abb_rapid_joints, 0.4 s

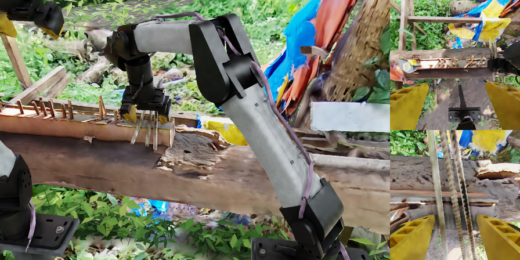R joints 52 138 126 -70 10 49, 327 98 74, 21 0 -98, 4 -100 0, 69. L joints 12 78 98 -83 6 11, 279 322 310, 47 0 -88, -1 -100 -1, 94. Camera -340 -114 516, 82 11 -57, 13 -99 0
T_ROB_R: MoveAbsJ [52.3,137.8,125.9,-70.3,9.7,49.5], vmax, fine, tool0;
T_ROB_R: g_MoveTo 68.9;
T_ROB_L: MoveAbsJ [12.0,77.7,98.1,-83.1,5.6,11.2], vmax, fine, tool0;
T_ROB_L: g_MoveTo 94.4;

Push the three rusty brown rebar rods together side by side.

T_ROB_R: MoveAbsJ [52.3,138.0,126.4,-70.5,9.4,49.3], vmax, fine, tool0;
T_ROB_R: g_MoveTo 56.3;
